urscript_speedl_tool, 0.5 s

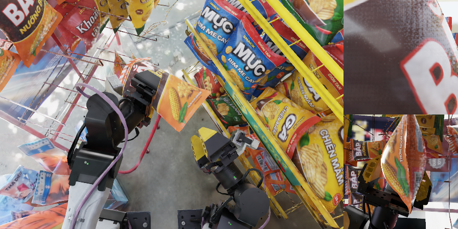R 76 569 148, -60 -11 79, -8 99 8, 94. L -35 548 261, 53 33 78, 17 -95 28, 88. Camera 1427, 2 94 34, 100 -2 0

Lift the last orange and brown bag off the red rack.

speedl(in_tool([0.000, 0.000, 0.000, 0.00, 0.00, 0.00]), a=5) # right
rq_move(0) # right
speedl(in_tool([0.001, 0.000, 0.000, 0.00, -0.01, 0.01]), a=5) # left
rq_move(26) # left
